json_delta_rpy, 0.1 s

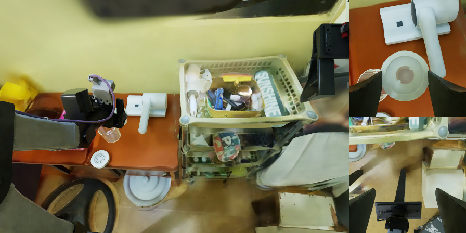R 271 -268 471, 47 -1 -88, -1 -100 0, 87. L 413 242 176, 82 -16 -55, -19 -98 1, 63. Camera 53 -13 724, 54 6 -84, 6 -100 -4

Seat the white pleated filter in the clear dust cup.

{"left": {"position": {"x": -4.2, "y": 15.0, "z": -1.4}, "rotation": {"roll": 0.0, "pitch": 0.3, "yaw": 1.6}, "grip": 0.52}}
